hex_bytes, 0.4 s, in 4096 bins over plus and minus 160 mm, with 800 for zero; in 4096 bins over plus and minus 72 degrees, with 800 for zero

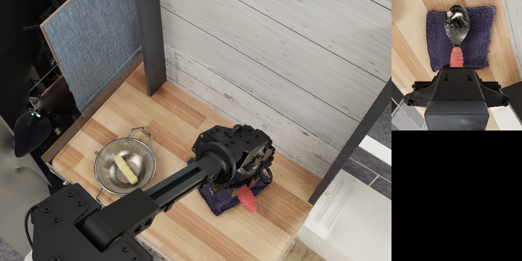R 68 708 252, -1 100 0, 88 1 47, 21. Camera 762, 0 90 44, 100 0 0

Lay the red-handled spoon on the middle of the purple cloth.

8B588687A7ED80759FFFF
